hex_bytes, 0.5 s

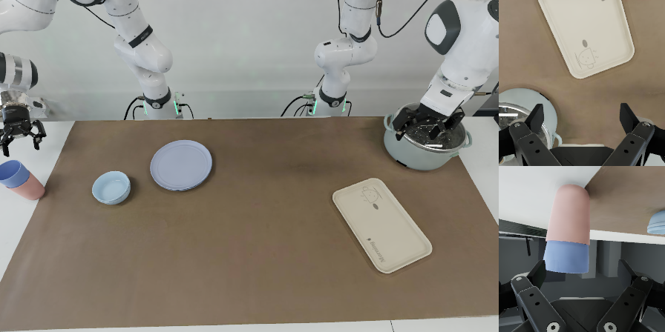R -756 765 577, 33 32 -89, 93 4 37, 87. L 453 581 498, 3 100 3, -100 3 0, 87. Camera 892, 1 82 57, 100 -1 0

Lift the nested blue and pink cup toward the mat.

8EE7AF8768297EC82F00B800800800800800800012
